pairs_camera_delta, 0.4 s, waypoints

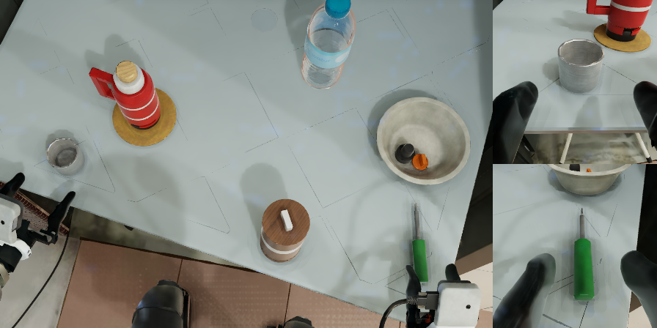R 255 150 880, 1 -75 66, 100 2 0, 43. L -292 35 917, 35 -75 56, 93 34 -12, 69. Camera 937, 0 -30 -95

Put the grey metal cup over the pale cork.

R: position x=+0 y=+0 z=+0 grip=+1 | L: position x=+18 y=-45 z=+40 rotation rx=+0.2 ry=-0.5 rz=-0.1 grip=+1
